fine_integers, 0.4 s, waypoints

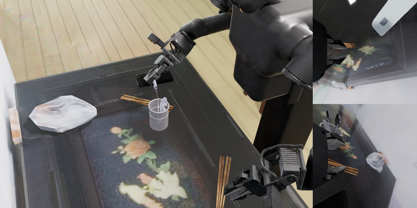R 318 -267 118, 79 23 -56, -11 -86 -51, 70. L 244 321 91, 58 -28 -76, 65 -39 65, 23. Camera 666 810 1033, -25 -69 -68, -94 34 0
31783,-26661,11832,-24108,4540,-11598,7019,24358,32093,9126,21715,12605,5183,2345

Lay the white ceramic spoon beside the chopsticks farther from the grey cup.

27322,-19658,13236,-23350,784,-16396,7050,24352,32079,9124,21707,12619,5198,2392
